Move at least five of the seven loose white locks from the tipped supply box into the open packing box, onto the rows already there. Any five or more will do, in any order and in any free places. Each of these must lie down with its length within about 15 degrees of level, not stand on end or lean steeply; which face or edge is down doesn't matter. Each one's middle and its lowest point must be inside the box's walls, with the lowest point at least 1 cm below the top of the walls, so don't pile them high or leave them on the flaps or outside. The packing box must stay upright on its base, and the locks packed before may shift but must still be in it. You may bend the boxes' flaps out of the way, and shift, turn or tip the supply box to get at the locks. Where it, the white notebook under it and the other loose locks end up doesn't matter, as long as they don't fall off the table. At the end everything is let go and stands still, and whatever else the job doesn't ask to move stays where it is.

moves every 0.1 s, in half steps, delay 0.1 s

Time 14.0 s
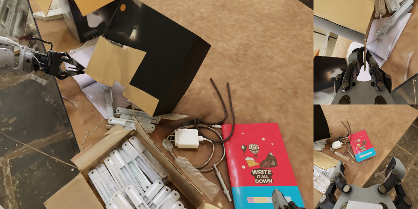C553 R563614282532557575592498462121e511628184 L435655404591541511479566428003e339588341

L502458547470486511500
L508458545470482511500
L515456539472480510500
L522456534472480507500
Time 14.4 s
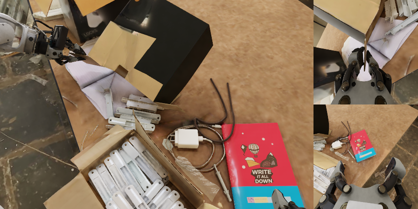C553 R563614282532557575592498462121e511628184 L435648412585552512484546413003e342586343

L525456534472478507508
L529456530475476507500
L534456530475476507500
L538456526475476507500
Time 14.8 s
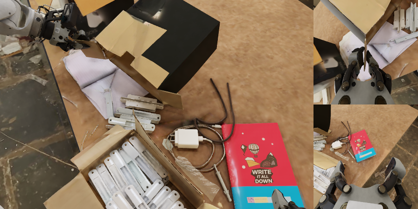C553 R563614282532557575592498462121e511628184 L440641419579560515498527404003e347585346

L544454526478474507500
L548454526481472508500
L551456526483470508500
L554462526485470510500
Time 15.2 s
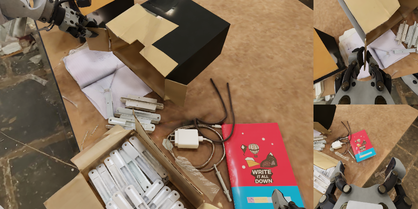C553 R563614282532557575592498462121e511628184 L448634425570568522518512402003e355583350

L555464528487470510500
L559468530490468510500
L558472528492470512500
L540482515495482507500
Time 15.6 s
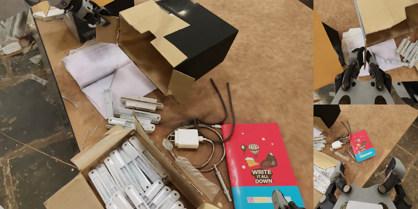C553 R563614282532557575592498462121e511628184 L458628432557576531540507409003e367582353

L534490514498486507500
L528500519499482511500
L535494515500484510500
L529496510501488507500
